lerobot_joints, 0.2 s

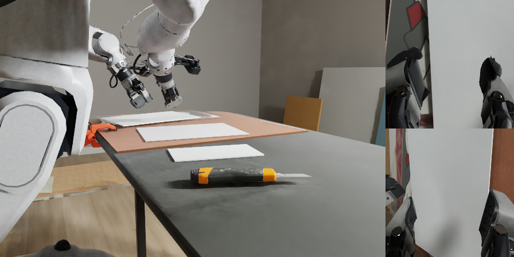R joints -31 -97 -9 -70 39 36 -11, 346 269 91, 39 62 -68, 15 -77 -62, 74. L joints 117 -51 -108 -102 25 -2 -45, 309 439 64, 54 -18 -82, 18 -93 33, 59. Camera -36 -768 189, 41 90 -18, 91 -41 -1
{"right_j1.pos": -30.8, "right_j2.pos": -96.8, "right_j3.pos": -9.3, "right_j4.pos": -70.0, "right_j5.pos": 38.7, "right_j6.pos": 36.0, "right_j7.pos": -10.6, "right_grip.pos": 62, "left_j1.pos": 116.7, "left_j2.pos": -51.3, "left_j3.pos": -108.0, "left_j4.pos": -101.6, "left_j5.pos": 25.4, "left_j6.pos": -2.5, "left_j7.pos": -45.3, "left_grip.pos": 49}

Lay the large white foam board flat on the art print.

{"right_j1.pos": -31.1, "right_j2.pos": -97.2, "right_j3.pos": -9.9, "right_j4.pos": -68.5, "right_j5.pos": 38.6, "right_j6.pos": 34.9, "right_j7.pos": -10.6, "right_grip.pos": 62, "left_j1.pos": 116.5, "left_j2.pos": -51.4, "left_j3.pos": -107.5, "left_j4.pos": -101.0, "left_j5.pos": 25.7, "left_j6.pos": -2.7, "left_j7.pos": -44.8, "left_grip.pos": 50}
